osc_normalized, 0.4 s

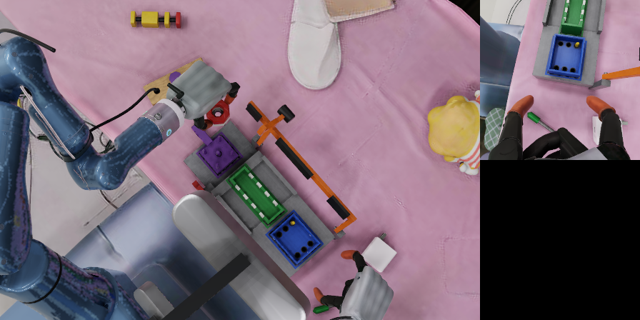R 336 -139 107, -9 45 -89, 99 16 -2, 74, tips 29 86 131, 23 149 140, 4 69 73, -14 77 68, -33 79 67. L 381 228 132, 3 -25 -97, 99 14 0, 43, tips -17 90 123, -3 128 151, 7 71 81, 25 77 72, 45 80 77. Camera 223 -9 1374, 10 11 -99, 74 -67 0

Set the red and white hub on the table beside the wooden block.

[0.000, 0.000, 0.000, 0.000, 0.000, 0.000, -0.53, 0.000, 0.000, 0.000, 0.000, 0.000, 0.000, 0.000, 0.000, 0.000, 0.000, 0.000, 0.000, 0.000, 0.000, 0.000, 0.241, 0.064, -0.169, -0.003, -0.008, 0.096, 1.00, 0.000, 0.000, 0.000, 0.000, 0.000, 0.000, 0.000, 0.000, 0.000, 0.000, 0.000, 0.000, 0.000, 0.000, 0.000]
